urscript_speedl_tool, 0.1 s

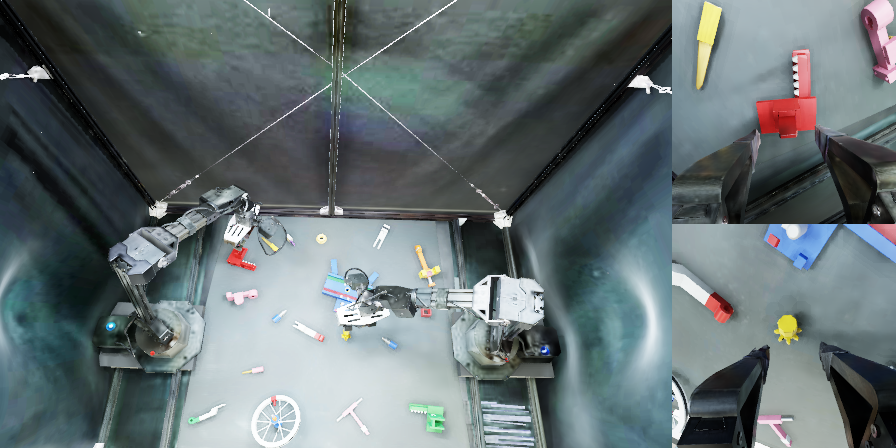R 79 1205 235, -27 96 -12, 94 29 21, 36. L -261 1183 490, -6 96 -26, -33 -27 -91, 44. Camera 1269, 2 90 43, 100 -3 0

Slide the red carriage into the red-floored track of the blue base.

speedl(in_tool([0.000, 0.000, 0.000, 0.00, 0.00, 0.00]), a=5) # right
rq_move(98) # right
speedl(in_tool([-0.021, -0.005, 0.020, -0.06, -0.07, 0.01]), a=5) # left
rq_move(70) # left
